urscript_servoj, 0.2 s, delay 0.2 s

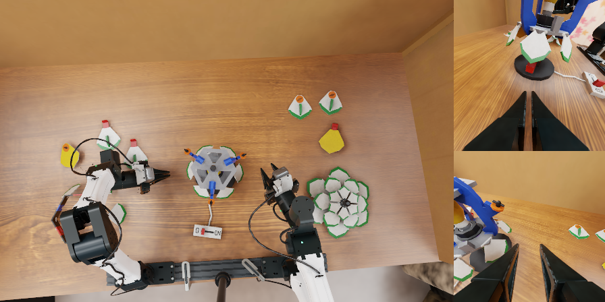R joints 6 59 25 9 -16 -5, 324 -169 168, 84 36 -39, 38 -92 -3, 31. L joints 12 123 66 -53 71 103, 331 164 58, 11 -94 -32, -98 -16 13, 7. Camera 271 -28 1115, 12 -2 -99, -4 -100 1
servoj([0.1124, 1.0307, 0.4280, 0.1532, -0.2771, -0.0914]) # right
rq_move(174) # right
servoj([0.2088, 2.1414, 1.1469, -0.9239, 1.2305, 1.7903]) # left
rq_move(238) # left

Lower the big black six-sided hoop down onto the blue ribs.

servoj([-0.1145, 1.3347, 0.6988, -0.0177, -0.3287, -0.1622]) # right
rq_move(132) # right
servoj([0.4250, 1.7644, 0.9653, -1.0614, 1.0721, 1.7983]) # left
rq_move(208) # left
